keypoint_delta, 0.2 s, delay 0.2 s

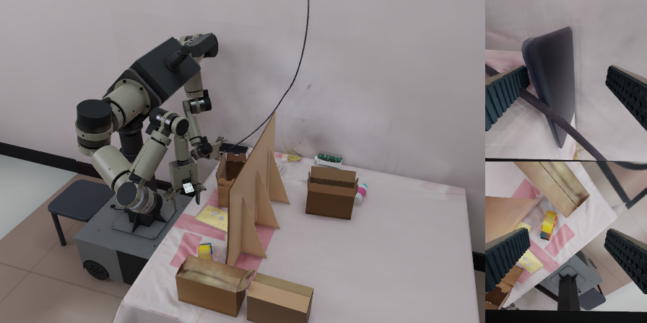R -191 943 1106, -2 100 -1, -90 -2 -44, 76. L -101 1308 2061, 48 34 81, 18 -94 29, 75. Camera 1325, 0 56 83, 100 0 0

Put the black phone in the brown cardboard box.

L510506516499503499501495502
